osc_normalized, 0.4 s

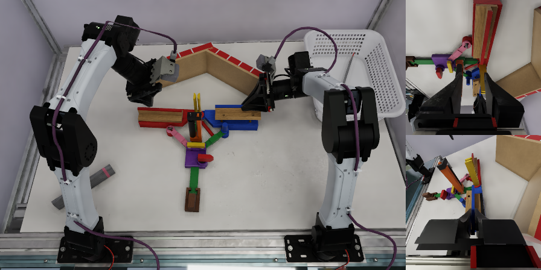R 403 -113 93, 0 98 -22, 96 -6 -26, 8. L 381 155 172, 0 -51 -86, 100 -4 2, 38. Camera -177 -14 929, 50 3 -87, 0 -100 -3

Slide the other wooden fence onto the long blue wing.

[0.000, 0.001, 0.000, 0.007, 0.001, 0.002, 1.00, 0.000, 0.000, 0.000, 0.000, 0.000, 0.000, 0.15]
